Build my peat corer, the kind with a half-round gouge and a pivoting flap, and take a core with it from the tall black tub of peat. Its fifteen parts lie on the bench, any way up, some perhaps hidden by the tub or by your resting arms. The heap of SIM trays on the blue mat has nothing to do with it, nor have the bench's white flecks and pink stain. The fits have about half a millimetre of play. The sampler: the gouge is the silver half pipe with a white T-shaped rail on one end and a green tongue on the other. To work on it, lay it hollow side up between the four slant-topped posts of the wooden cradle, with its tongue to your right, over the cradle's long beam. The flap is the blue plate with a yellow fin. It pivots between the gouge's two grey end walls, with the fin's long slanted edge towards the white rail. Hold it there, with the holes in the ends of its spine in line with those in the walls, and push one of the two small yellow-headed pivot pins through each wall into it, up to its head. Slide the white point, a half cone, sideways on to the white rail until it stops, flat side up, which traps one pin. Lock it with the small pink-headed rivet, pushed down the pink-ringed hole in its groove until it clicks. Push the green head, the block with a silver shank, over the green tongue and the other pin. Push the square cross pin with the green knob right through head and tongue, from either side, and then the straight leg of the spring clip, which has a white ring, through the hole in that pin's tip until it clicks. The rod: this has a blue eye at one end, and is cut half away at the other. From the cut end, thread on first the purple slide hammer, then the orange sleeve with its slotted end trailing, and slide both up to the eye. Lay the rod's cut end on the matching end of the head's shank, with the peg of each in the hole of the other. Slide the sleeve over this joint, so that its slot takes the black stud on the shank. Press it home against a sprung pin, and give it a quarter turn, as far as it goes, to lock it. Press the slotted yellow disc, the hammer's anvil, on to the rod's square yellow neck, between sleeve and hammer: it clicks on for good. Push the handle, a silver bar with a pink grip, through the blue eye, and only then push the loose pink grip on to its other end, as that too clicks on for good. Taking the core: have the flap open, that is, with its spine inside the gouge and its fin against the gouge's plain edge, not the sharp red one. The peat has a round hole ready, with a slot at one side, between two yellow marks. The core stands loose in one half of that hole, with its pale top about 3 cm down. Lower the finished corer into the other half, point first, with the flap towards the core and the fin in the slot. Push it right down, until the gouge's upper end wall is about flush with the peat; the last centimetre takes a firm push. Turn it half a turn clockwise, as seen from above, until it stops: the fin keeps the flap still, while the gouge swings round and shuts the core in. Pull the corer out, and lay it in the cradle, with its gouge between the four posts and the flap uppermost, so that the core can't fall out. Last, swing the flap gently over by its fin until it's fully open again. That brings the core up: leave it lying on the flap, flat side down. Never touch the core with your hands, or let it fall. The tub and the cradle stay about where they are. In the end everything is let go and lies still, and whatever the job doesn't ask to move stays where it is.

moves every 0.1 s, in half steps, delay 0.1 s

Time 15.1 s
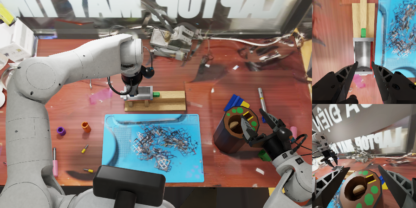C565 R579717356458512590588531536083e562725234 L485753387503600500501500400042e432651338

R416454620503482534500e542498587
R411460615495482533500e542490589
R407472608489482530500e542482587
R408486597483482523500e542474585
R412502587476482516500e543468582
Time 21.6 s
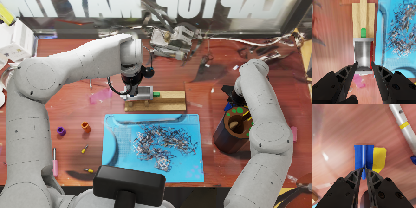C565 R585777379499600502583503444011e578677307 L485753387503600500501500400042e432651338

R504426510
R499474508
hold
hold
hold
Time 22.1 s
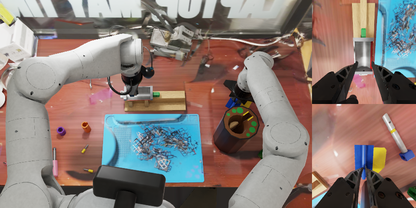C565 R585767380498600503583503444011e583671304 L485753387503600500501500400042e432651338

hold
R469488523509504507490e505500495
R400454570530512522490e513498490
R350410604544518534490e516498485
R372406587535514529490e513498490
R439450538516504514490e503500495
R487490506
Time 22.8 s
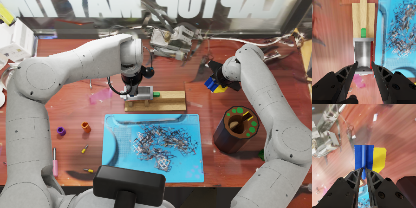C565 R561752397482594529573532440011e585670302 L485753387503600500501500400042e432651338

hold
hold
hold
R492502501501502504490e502504498
R472508500504504510490e505512493
R445516496509508517490e511524482
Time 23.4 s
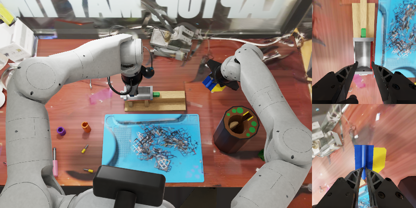C565 R559753397480593530571535439011e587673300 L485753387503600500501500400042e432651338

R422520492512512524490e518536473
R407514490515516532490e521544464
R405500490520520535490e523548456
R411484488524526535490e526548447
R423466486526528534490e525546441
